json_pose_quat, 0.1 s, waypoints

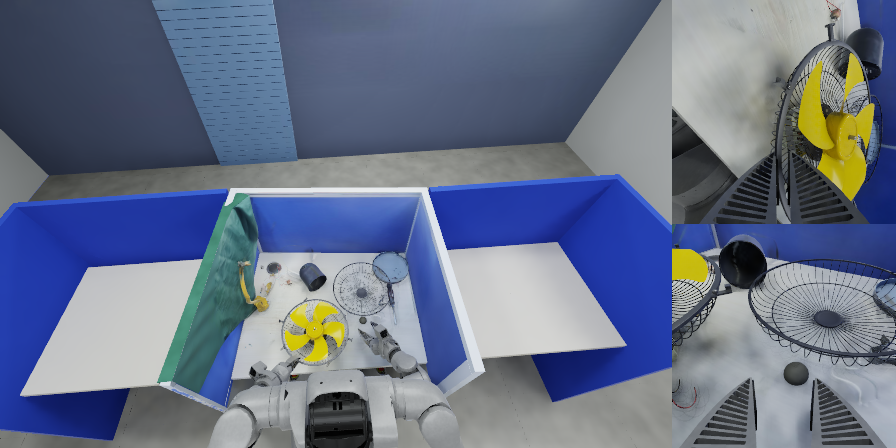R 371 -141 51, 70 36 -62, 44 -90 -2, 60. L 230 167 124, 59 -37 -72, 61 -39 69, 10. Camera -115 -13 1421, 63 -1 -77, -5 -100 -3
{"right": {"position": [0.371, -0.141, 0.051], "rotation": [0.108, -0.879, -0.198, -0.420], "gripper": 0.060}, "left": {"position": [0.230, 0.167, 0.124], "rotation": [0.326, 0.814, 0.446, 0.181], "gripper": 0.010}}

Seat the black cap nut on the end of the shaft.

{"right": {"position": [0.397, -0.146, 0.029], "rotation": [0.096, -0.877, -0.198, -0.426]}, "left": {"position": [0.230, 0.167, 0.123], "rotation": [0.328, 0.815, 0.442, 0.180], "gripper": 0.002}}
